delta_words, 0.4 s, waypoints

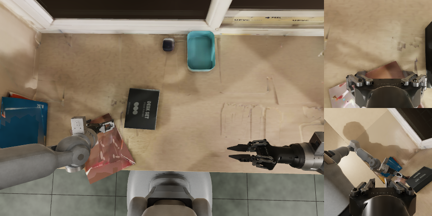R 187 636 -55, -100 0 5, 4 67 74, 25. L -298 903 63, -1 91 40, 100 0 3, 99. Camera 905, -3 99 12, 100 4 0

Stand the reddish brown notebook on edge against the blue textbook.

R right 0 tipaway 0 open 1 L up 35 near 20 tipaway 1 ccw 7 tipright 4 close 11
